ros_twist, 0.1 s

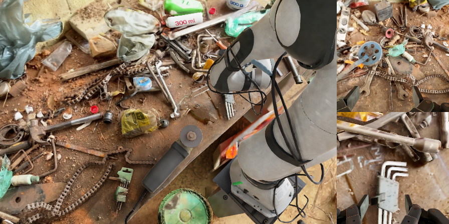R 266 -514 38, 0 0 -100, -60 -80 0, 65. L 345 384 396, 46 0 -89, 4 -100 2, 89. Camera 69 9 970, 30 -28 -91, -68 -73 0

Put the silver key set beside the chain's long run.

right_twist: {linear: {x: 0.002, y: 0.003, z: -0.028}, angular: {x: 0.00, y: 0.00, z: 0.00}}
right_gripper: {position: 0.064}
left_twist: {linear: {x: 0.000, y: 0.000, z: 0.000}, angular: {x: 0.00, y: 0.00, z: 0.00}}
left_gripper: {position: 0.089}
